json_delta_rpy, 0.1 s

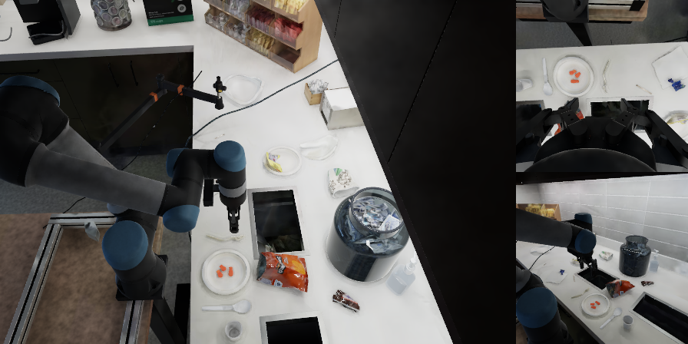R 292 111 159, 0 0 -100, 0 100 0, 85. Camera 327 -510 1128, 4 64 -77, 100 -4 1

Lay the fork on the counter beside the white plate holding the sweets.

{"done": true}
